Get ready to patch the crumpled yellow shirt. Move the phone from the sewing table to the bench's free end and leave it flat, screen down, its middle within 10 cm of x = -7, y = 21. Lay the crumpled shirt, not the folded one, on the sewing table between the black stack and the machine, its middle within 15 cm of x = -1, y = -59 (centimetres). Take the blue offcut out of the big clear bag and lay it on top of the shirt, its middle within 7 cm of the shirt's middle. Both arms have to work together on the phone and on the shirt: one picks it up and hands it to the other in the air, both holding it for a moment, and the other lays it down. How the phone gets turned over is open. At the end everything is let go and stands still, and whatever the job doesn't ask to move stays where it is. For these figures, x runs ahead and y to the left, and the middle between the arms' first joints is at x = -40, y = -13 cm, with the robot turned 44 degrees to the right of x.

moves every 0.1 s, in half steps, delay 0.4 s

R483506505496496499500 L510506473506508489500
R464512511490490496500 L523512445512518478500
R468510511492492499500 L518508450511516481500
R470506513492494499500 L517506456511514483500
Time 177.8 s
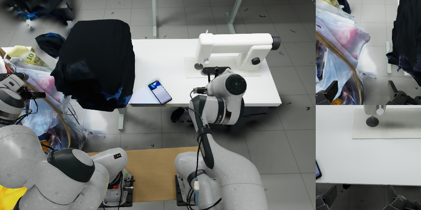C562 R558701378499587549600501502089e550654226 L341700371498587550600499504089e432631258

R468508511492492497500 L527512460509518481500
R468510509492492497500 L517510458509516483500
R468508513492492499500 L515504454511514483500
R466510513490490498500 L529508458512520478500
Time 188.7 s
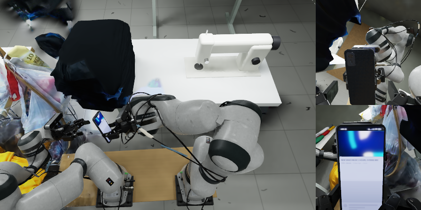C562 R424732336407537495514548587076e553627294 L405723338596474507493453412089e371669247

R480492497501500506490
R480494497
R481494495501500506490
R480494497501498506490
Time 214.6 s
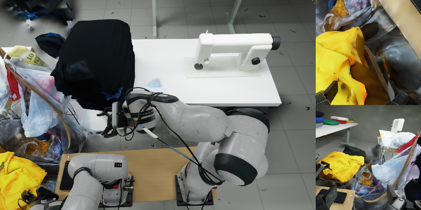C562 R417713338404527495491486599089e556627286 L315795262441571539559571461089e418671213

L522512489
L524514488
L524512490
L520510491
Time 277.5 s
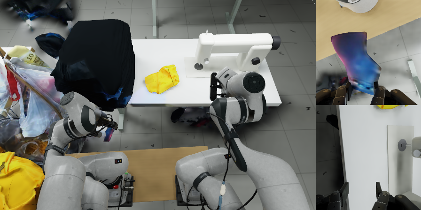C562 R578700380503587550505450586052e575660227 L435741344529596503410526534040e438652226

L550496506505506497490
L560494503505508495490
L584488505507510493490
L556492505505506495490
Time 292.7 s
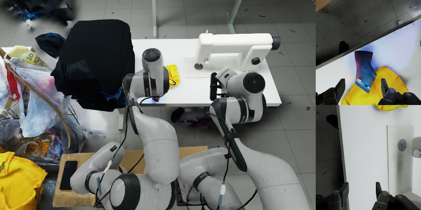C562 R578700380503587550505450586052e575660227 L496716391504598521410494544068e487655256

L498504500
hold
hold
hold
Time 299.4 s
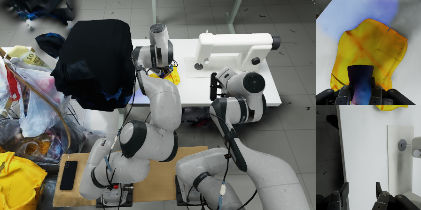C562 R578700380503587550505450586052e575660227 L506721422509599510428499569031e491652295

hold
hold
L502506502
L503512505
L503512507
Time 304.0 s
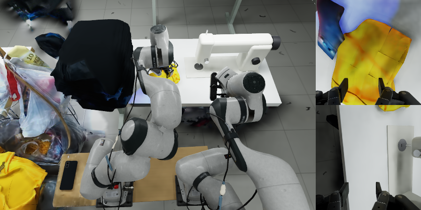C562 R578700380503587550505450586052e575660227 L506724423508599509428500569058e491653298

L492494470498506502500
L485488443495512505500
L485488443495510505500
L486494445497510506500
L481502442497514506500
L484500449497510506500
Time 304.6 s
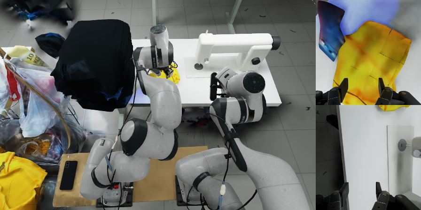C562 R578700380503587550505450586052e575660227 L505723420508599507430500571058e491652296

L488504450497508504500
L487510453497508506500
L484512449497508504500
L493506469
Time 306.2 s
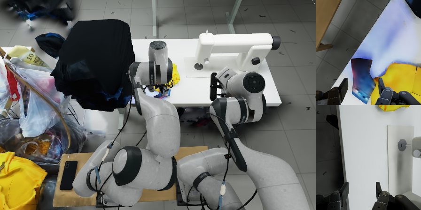C562 R578700380503587550505450586052e575660227 L499726392500600500444500583058e488650273

hold
hold
L498520500500502502500
L498534498
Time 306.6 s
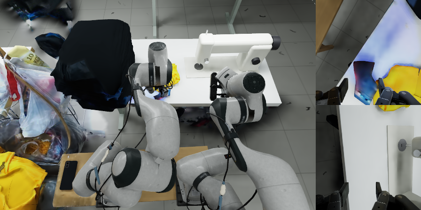C562 R578700380503587550505450586052e575660227 L498726391501600500444500583058e488650272

L498536500
L500526502
L500520502
L500522502
L500514502
L500512502
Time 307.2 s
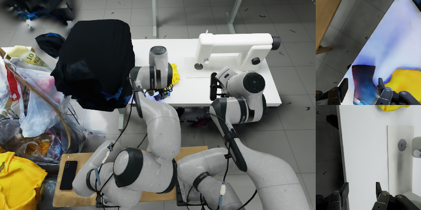C562 R578700380503587550505450586052e575660227 L498731390500600500445500583058e489651272

L502512502
L502518502
L500518502
L500510502
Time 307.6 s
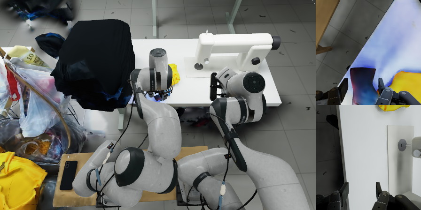C562 R578700380503587550505450586052e575660227 L498735390500600500445500583058e489651272

L500504502
L502500502502500500460
L502500502502500500460
L502500500500500500460
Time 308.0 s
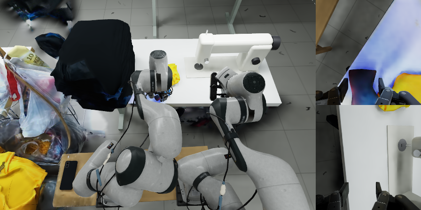C562 R578700380503587550505450586052e575660227 L498737390500600500445500583058e490652272

L500500500500500500460
L500500500500500500465
L500502500500500500469
L500502500500500500469
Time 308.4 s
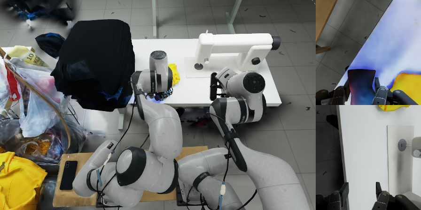C562 R578700380503587550505450586052e575660227 L498738391499600500445499584040e490652272

L500502500500500500469
hold
hold
hold
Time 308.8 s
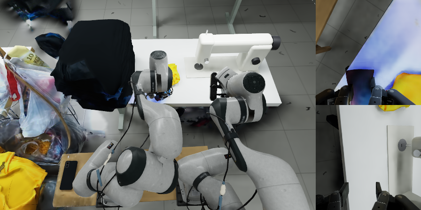C562 R578700380503587550505450586052e575660227 L498738391499600500445499584031e490652272

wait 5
L498470498
L499440496
L491436466502496498490
L483460439505494497490
L479484430507494497490
R477504517494498499500 L480488434509492495490
R456508536488496498500 L477488438507490495490
R440508549484494500500 L473494429505492493490
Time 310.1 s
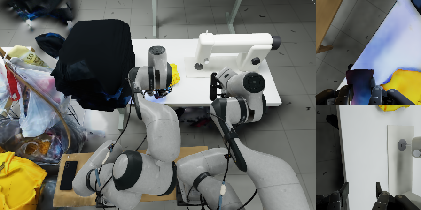C562 R578700380503587550505450586052e575660228 L497729387501600501444500583031e488651268

R462500537490496500500 L486494449505494495490
R469502528492496501493 L479496454505494491490
R461508528490494500493 L469496453504490488490
R442510546484492500495 L458496435506490485490
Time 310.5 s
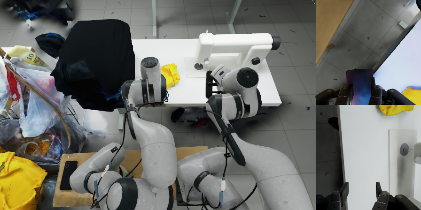C562 R572702384503589545503455589052e576655233 L492728374504600506439498579031e485656251

R460502538488496498500 L477496450506494489490
R467500531490496498495 L474498458504492486490
R461504528490494500495 L462498460503490482490
R443510542486494500500 L448496445505490479490
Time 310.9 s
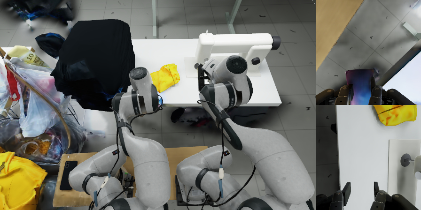C562 R564703390501592539499461592045e577646244 L486728364510599509434500575031e481662239

R460506536488496498500 L471498455506494487490
R465504533490496500500 L493498479503498494490
R458504534488494502500 L504494501
R442510548484492500500 L501494504
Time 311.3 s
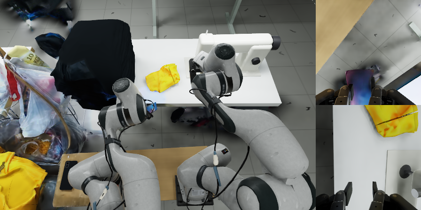C562 R555704397501595532495468595040e576638257 L479728356519597513429505570031e476669228

R462506535490496498500 L502494498
R465504527492496501492 L505496497e510510502
R460504526488494502492 L503494496e512512502
R437512543484492500495
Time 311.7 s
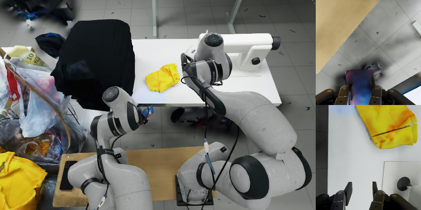C562 R546706404500597524491476597040e572632270 L476729352523596516428506569031e472675222

R458508536490494498500
R466508525490494500500
R460506520488494502500
R435514539484492500500
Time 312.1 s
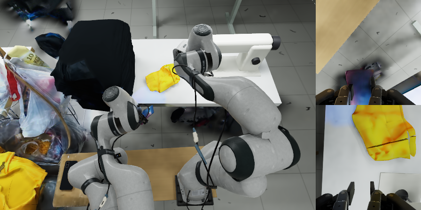C562 R537707411500599516488484598032e566629282 L476728351523596515428506569031e473676222

R455512531490494496500
R464508523490496500492
R456506520488494502492 Le512506504
R432518532484492500495 Le512508504
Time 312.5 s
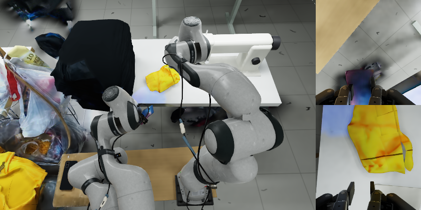C562 R528710417499600508483492598032e557627294 L476728351523596515428506569031e474676223

R453518527490494496500
R460510520490494500500
R457506516488494502500
R439516527484494500500
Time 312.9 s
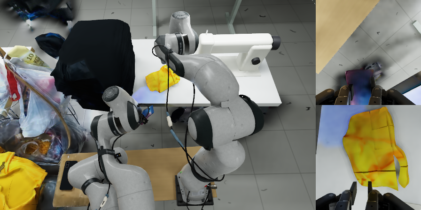C562 R518712422500600500479500598024e546628304 L477728351524596515428507569031e474676223

R452522525490494498500
R469508515492496501493
R476498508491496503493
R468508513492496501495
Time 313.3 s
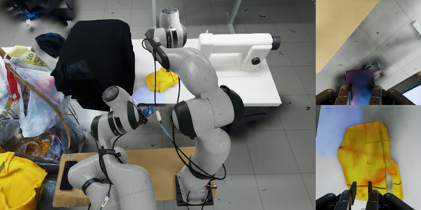C562 R509715426501600492475508597025e535631314 L476728351523596515428507569031e475677223

R469516515494496499500
R478508509494496501500
R483500505
R485504508
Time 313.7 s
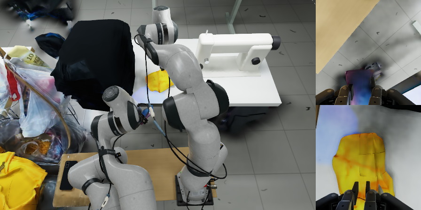C562 R502717429502599486473514595017e528636322 L476728351523596515428507569031e475677223

R485510508496498499500
R483506505
R485504508496498501500
R489502504
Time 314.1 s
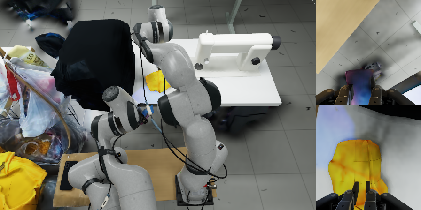C562 R498719431502599483471516594017e524640327 L476728351523596515428507569031e475677223

R496502501
hold
R496502499
hold
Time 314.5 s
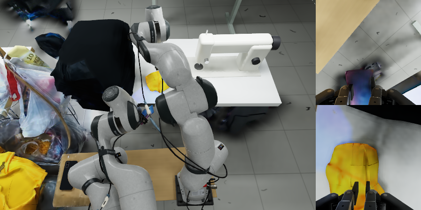C562 R495720432503598482470518594017e522642329 L476728351523596515428507569031e475677223

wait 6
R500506500
R500512500
R498514500
R498514500
R498514500
R500514500500498500500
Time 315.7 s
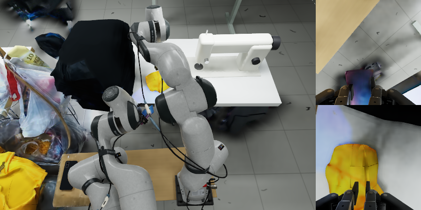C562 R495720432502598481470519593017e522642330 L476728351523596515428507569031e475677223

R498514500
R498514500
R500512500
R500514498
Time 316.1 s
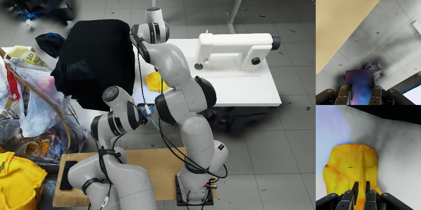C562 R494723432502598481470519593017e522643330 L476728351523596515428507569031e475677223

R500514498
R501514496
R501516496
R500500500
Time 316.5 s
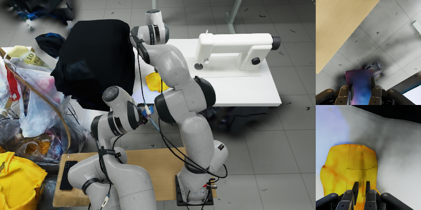C562 R494725432502598481469519593017e521643330 L476728351523596515428507569031e475677223

R500500500
hold
hold
hold
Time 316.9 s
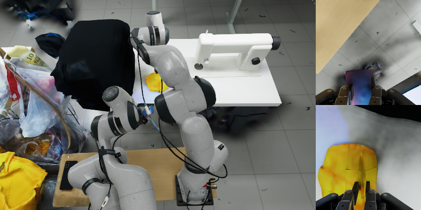C562 R494727432502598481469519593017e521643330 L476728351523596515428507569031e475677223

hold
hold
hold
hold
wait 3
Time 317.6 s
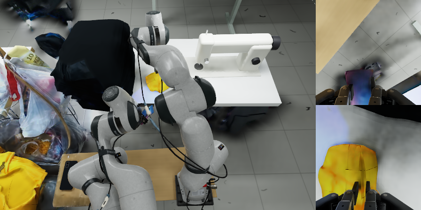C562 R494727432502598481469519593017e521643330 L476728351523596515428507569031e475677223

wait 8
R503502496
R503500492
R504500488
R504502488
R504504488
R506504489
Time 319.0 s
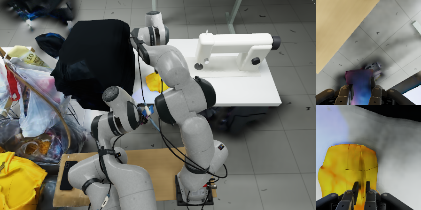C562 R494727432502598481469519593017e521642330 L476728351523596515428507569031e475677223

R506506487
R506506487
R504508486
R504508484
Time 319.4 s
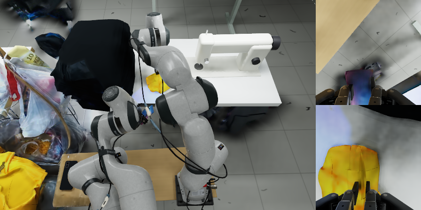C562 R495727430502598481468518593017e522641328 L476728351523596515428507569031e475677223

R504510484
R507510483
R506510485
R504508484
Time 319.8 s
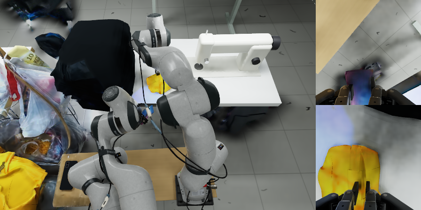C562 R495728428502598482468518593017e523640326 L476728351523596515428507569031e475677223

R504506486
R504506488
R504502490
R503500492
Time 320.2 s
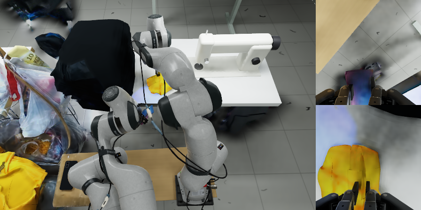C562 R496728427502598482468518593017e524639325 L476728351523596515428507569031e475677223

R503498494
R503496494
R503496496
R503496496
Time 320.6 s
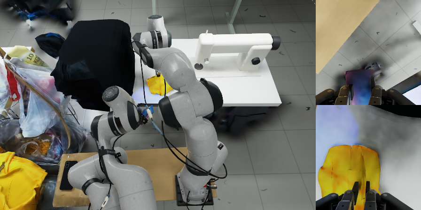C562 R496728426502598482468518593017e525638324 L476728351523596515428507569031e475677223

R500498498
R500498498
R500500500
hold
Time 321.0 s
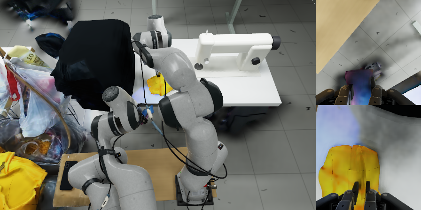C562 R496727425502598481468518593017e525638324 L476728351523596515428507569031e475677223

hold
hold
hold
hold
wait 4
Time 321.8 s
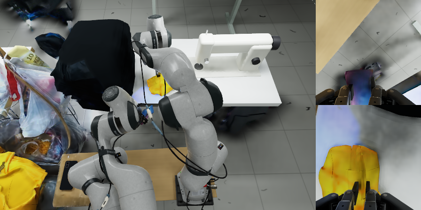C562 R496727425502598481469519593017e525638324 L476728351523596515428507569031e475677223

R502476500
R504452501
R532452505502500500500
R555470509
R547494507
R533498507
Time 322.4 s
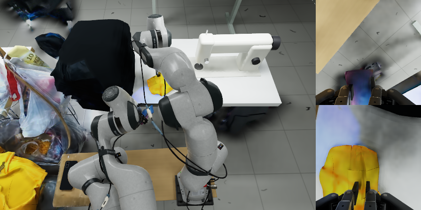C562 R497725425502598481469519593017e525638324 L476728351523596515428507569031e475677223

R528496504
R540496506
R536496506
R516496502
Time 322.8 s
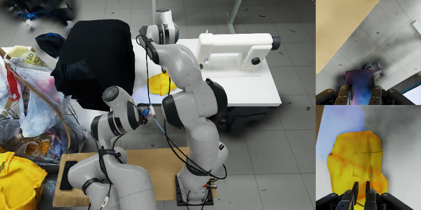C562 R505720427502598481469519593017e528637324 L476728351523596515428507569031e475677223

R510502502
R512504502
R516506504
R514504504
